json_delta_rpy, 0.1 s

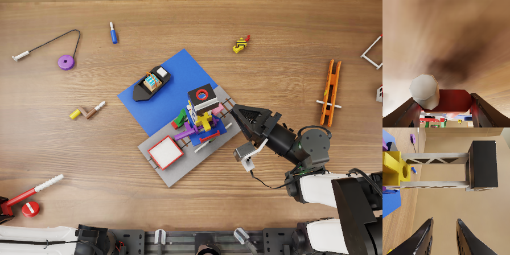R 295 -80 187, 60 80 1, 0 -2 100, 24. L 88 520 30, 22 -48 -85, 86 50 -6, 44. Camera 29 21 890, 31 1 -95, -1 -100 -1

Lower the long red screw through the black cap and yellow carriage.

{"left": {"grip": 0.00}}
